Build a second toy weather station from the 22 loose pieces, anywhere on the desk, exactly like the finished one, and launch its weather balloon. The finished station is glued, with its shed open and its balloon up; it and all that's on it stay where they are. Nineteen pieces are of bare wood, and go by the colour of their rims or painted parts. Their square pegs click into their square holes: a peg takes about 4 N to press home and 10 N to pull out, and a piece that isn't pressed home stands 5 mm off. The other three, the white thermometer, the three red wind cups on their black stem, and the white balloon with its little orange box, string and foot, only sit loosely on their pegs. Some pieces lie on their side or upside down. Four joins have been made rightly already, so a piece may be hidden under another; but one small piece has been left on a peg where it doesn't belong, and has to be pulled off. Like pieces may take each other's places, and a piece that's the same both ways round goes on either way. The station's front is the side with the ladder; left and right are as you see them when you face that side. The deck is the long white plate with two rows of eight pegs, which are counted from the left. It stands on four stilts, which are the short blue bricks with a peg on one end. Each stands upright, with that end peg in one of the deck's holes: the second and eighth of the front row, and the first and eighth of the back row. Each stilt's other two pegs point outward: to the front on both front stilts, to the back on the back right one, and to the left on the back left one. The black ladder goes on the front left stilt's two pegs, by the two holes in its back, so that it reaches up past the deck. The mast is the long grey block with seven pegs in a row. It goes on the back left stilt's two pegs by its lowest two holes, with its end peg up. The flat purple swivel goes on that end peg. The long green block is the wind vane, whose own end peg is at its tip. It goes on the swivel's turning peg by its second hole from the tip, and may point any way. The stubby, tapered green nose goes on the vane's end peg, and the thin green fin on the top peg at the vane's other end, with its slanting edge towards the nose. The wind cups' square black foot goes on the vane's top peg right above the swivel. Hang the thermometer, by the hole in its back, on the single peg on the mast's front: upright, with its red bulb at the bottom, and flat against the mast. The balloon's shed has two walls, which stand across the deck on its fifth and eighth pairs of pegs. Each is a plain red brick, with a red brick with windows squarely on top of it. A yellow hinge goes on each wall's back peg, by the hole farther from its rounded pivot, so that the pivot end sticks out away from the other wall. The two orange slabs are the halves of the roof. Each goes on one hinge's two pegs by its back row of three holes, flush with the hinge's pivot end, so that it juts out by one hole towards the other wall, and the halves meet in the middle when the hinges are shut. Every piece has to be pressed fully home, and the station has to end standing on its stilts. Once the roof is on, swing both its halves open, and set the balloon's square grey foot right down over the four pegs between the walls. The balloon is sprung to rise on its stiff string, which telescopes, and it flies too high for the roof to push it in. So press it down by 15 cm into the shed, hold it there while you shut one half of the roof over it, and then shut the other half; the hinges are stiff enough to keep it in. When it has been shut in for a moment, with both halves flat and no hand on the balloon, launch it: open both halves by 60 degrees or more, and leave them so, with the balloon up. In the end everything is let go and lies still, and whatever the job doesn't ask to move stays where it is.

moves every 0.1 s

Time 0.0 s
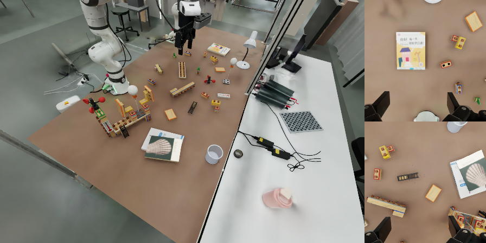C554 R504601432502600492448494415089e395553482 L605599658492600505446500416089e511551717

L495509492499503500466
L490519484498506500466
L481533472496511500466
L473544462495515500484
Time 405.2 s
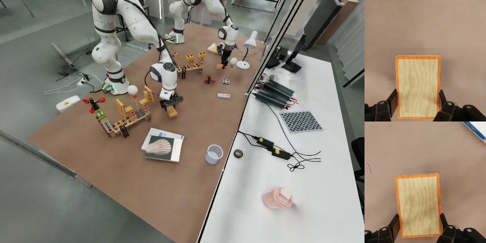C554 R485705428499600500411499454064e413560478 L608708576500600501496499600063e543595667

R515463552500482499490
R518455563501479498490
R518450569501477498490
R518449570501476498490
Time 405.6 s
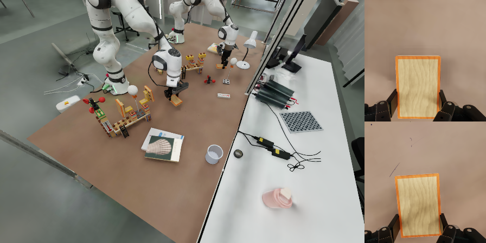C554 R490693447499600500424499435064e404555483 L608708576500600501496499600063e543595667

R518449568500475499490
R518450567500475499490
R520451566500474499490
R523453566500473499490
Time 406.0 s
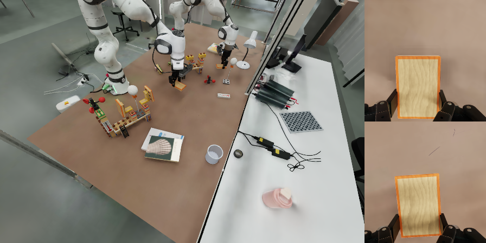C554 R495677468500600499442500419064e393552487 L608708576500600501496499600063e543595667

R526454566500472499490
R528461569500471500490
R530467572500471500490
R531477575500471500490
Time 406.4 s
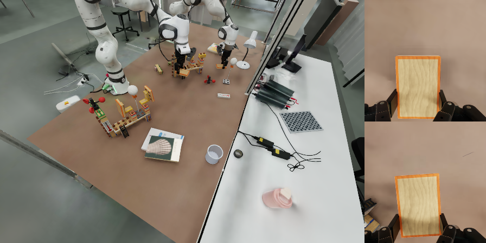C554 R500665490501600499466500406064e390551490 L608708576500600501496499600063e543595667

R533484577500471500490
R535493579500471501490
R537500581500471502490
R540505582501472502490
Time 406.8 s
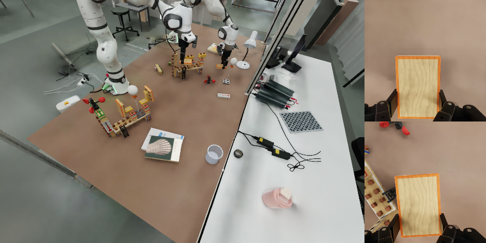C554 R506659514503600499493499400064e393552494 L608708576500600501496499600063e543595667

R541508583501472502490
R541509582501472502490
R541509581500473502490
R538509574500475502490
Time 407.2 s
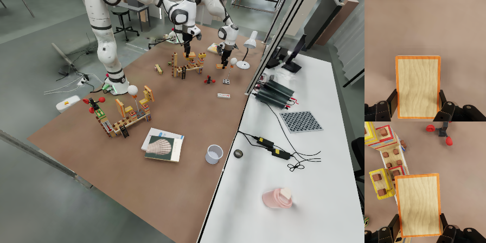C554 R513659538503600498519498402064e404555499 L608708576500600501496499600063e543595667

R535510568501478502490
R529519549501484502490
R523528534502488502490
R517526519502492502490
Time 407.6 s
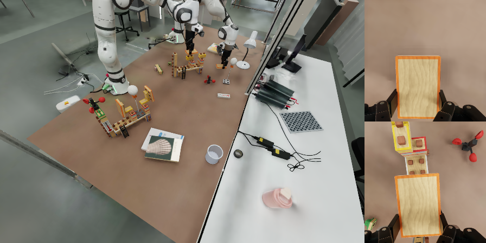C554 R518663551502600498533497406064e413560504 L608708576500600501496499600063e543595667

R514519512502495502490
R513511509502496501490
R512506509502497500490
R511506509503497500490
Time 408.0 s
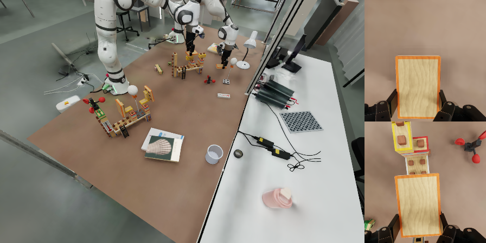C554 R519665552502600498534497406064e415561505 L608708576500600501496499600063e543595667

R510507509503497501490
R509507509503497501490
R509507509503497501490
R509508509503497501490
R509508509502497501490
R509508509502497501490
R509508509502497501490
R509508509503497501490
R509508509503497501490
R508507508502497501490
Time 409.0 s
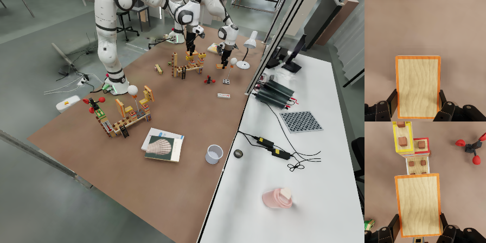C554 R520665552502600498535497406064e415561505 L608708576500600501496499600063e543595667

R508506508502498501490
R507506507502498501490
R506505507502498501490
R506506506502498501490
R506506506502498501490
R506506506
R506506506
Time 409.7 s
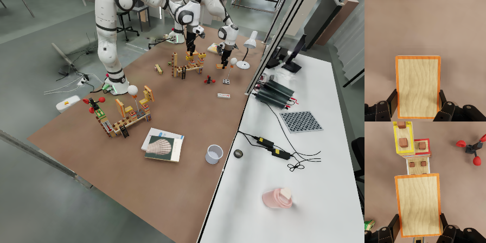C554 R520665552502600498536497407064e416562505 L608708576500600501496499600063e543595667

R506505506
R505505506
R504504504
R503502503
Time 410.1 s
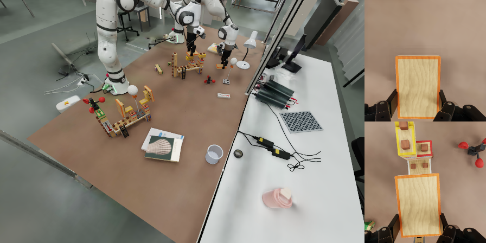C554 R521666553501600498537498407064e417563506 L608708576500600501496499600063e543595667

R502501502
R501500502
R501500502
R501501502
R500501502
R500501502
R500501502
R500501502
R500501502
hold
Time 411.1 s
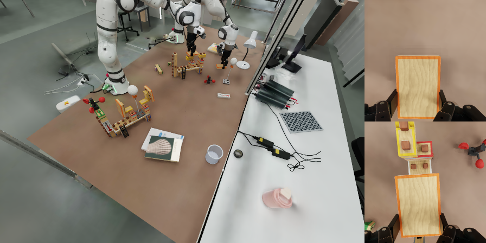C554 R521666553501600498537498407064e417563505 L608708576500600501496499600063e543595667

hold
hold
R501500502
R500500502
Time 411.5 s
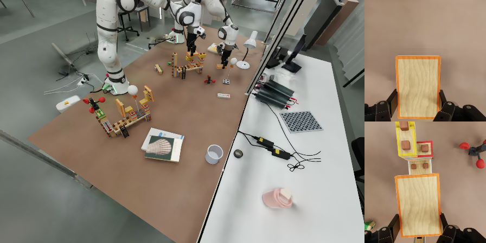C554 R521667553501600499537498407064e418563505 L608708576500600501496499600063e543595667

hold
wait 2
R500502501
R500505500
R500506500
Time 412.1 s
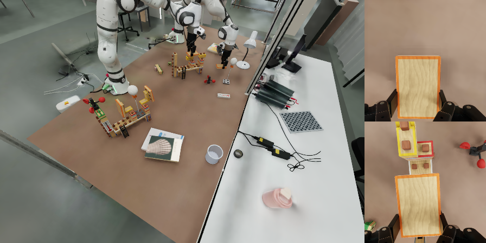C554 R521667554501600499537499407064e418563505 L608708576500600501496499600063e543595667

R500507500
R500506500
R500505500
R500503500
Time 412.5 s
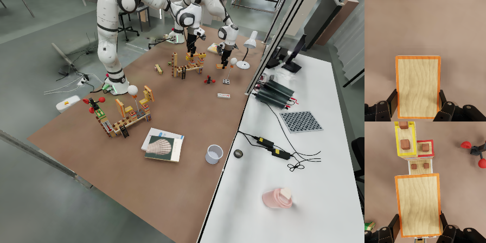C554 R522669554500600499537499407064e419563506 L608708576500600501496499600063e543595667

R499503500
R499502500
R499502500
R499502500
R498502500
R498502499
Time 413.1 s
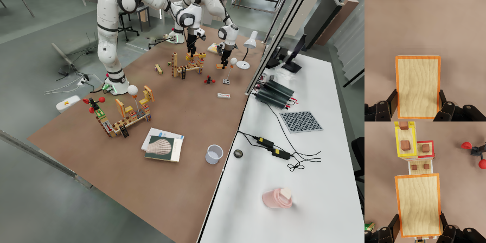C554 R522669554501600499537499407063e419564506 L608708576500600501496499600063e543595667

R497502499
R497502499
R497502499
R497503500
R498503500
R498503499
R498503499
R498503499
R498503498
R498503498
R498503498
R498503497
R497503497
R497503497
R496503497
R496503497
R495504498
R496504498
R496504499
R496505498
R497506498
R497506498
R497506498
R497506498
R497506498
R497506498
R497506498
R497506498
R496506498
R496506498
R496506498
R496506498
R496506498
R496506498
R497502498
R497498498
R497495498
R497493498
R497493498
R497493498
R497493498
R497494498
R497495498
R496496499
R496497499
R495498500
R495498501
R495499502
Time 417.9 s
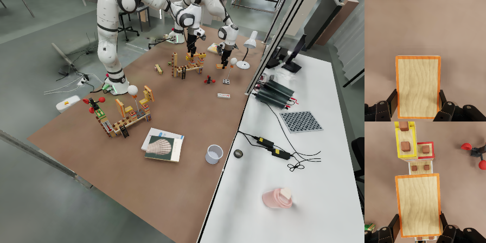C554 R522669554501600500537499407063e419564506 L608708576500600501496499600063e543595667

R497499501
R498499501
R499500499
R500500498
R500500497
R500500496
R499500495
R498500495
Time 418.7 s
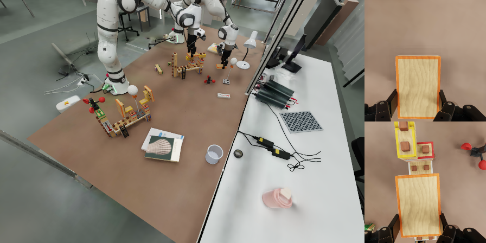C554 R522669554501600500537499407063e419563505 L608708576500600501496500600063e543595667

R496501496
R495501497
R494501499
R494501499
R494501500
R494501501
R495502502
R496502502
R497502501
R498502501
R498502500
R499502499
R499502499
R498503498
R498503498
R497503498
R497503498
R496503498
R496503498
R496504499
R496504499
R496504499
R496504499
R497504500
R497504500
R497505500
R497505499
R497506499
R497506499
R497506499
R497506499
R497506499
R497506499
R497506499
R497506499
R497506499
R497506499
R497506499
R497506499
R497506499
R497506499
R497502499
R497497499
R497495499
R497494499
R498494499
R498494499
R498494499
R498494499
R498494499
R499494499
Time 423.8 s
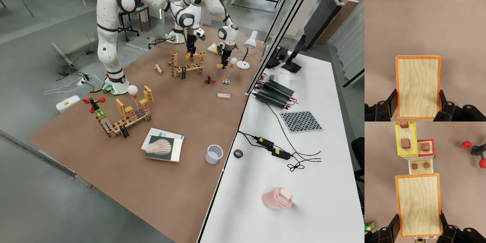C554 R521669554501600500537499407063e418563505 L608708576500600500496500600063e543595667

R500493500
R501494500
R502495500
R502496501
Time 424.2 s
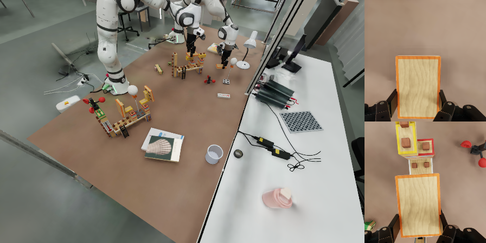C554 R521668553501600499537499407063e418563505 L608708576500600500496500600063e543595667

R502497501
R502498501
R502498501
R503498500
R503498500
R503498500
R503498500
R503498500
R503498500
R503499500
R503500500501499499490
R503501500
R503502501
R502503501
R502504502
R502504502
R502505502
R502505502
R502506502
R502506501
R502506501
R502506501
R502506501
R502506501
R502505501
R502505502
R502505502
R502505502
R502505503
R503505503
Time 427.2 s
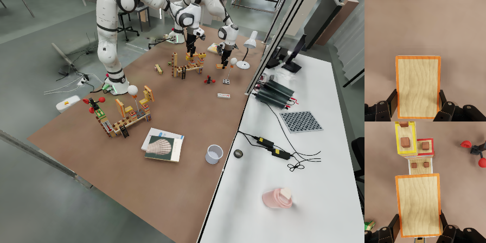C554 R521669553501600500537499407063e418563505 L608708576500600501496499600064e543595667

R503505503
R503504502
R503504502
R504504502
R504504501
R503504500
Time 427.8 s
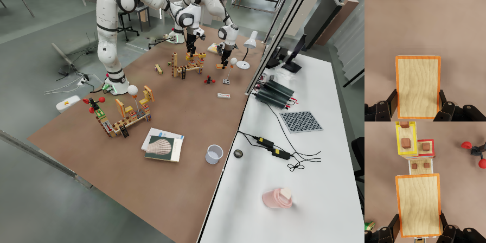C554 R521669553501600500538499407063e418563505 L608708576500600501496499600064e543595667

R503505500
R502505500
R502504500
R501504500
R500504500
R500504501
R499503502
R499503502
R499503503
R500504503
R501504502
R501505501
R502506501
R502506501
R501506501
R501506501
R501506501
R501506501
R501506501
R501506501
